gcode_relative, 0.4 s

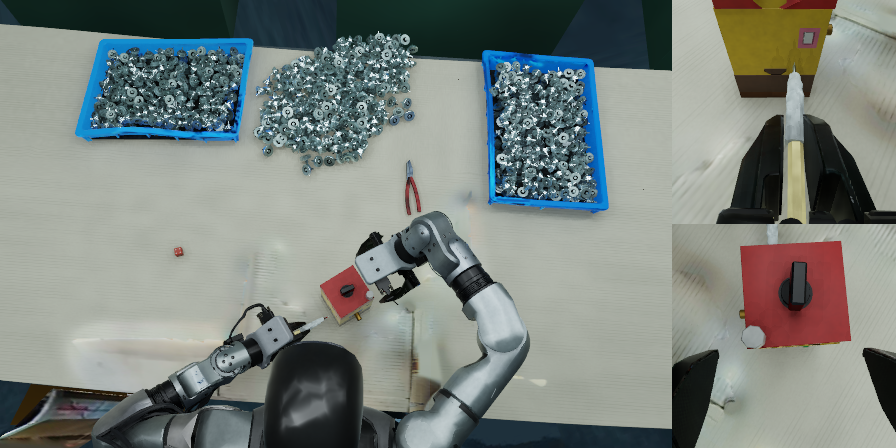R 275 -64 150, -28 47 -84, 85 53 1, 81. L 185 55 68, 47 -73 -49, -84 -55 1, 10. Camera 42 -8 1158, 31 1 -95, 7 -100 1

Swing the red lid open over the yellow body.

T1 G91 G1 X1.5 Y3.1 Z-0.2 A-1.3 B-0.2 C2.0 S81.8
T2 G91 G1 X-5.0 Y-3.8 Z4.1 A0.6 B-0.2 C0.7 S0.0
